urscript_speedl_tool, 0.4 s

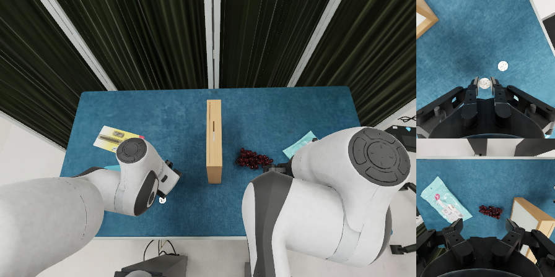R 188 572 152, 0 98 20, -100 0 0, 85. L -189 808 183, 0 100 0, -57 0 -82, 23. Camera 867, -3 92 40, 100 3 0

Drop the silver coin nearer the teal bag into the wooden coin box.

speedl(in_tool([0.000, 0.000, 0.000, 0.00, 0.00, 0.00]), a=5) # right
rq_move(1) # right
speedl(in_tool([-0.001, 0.002, -0.004, 0.00, 0.00, 0.00]), a=5) # left
rq_move(255) # left
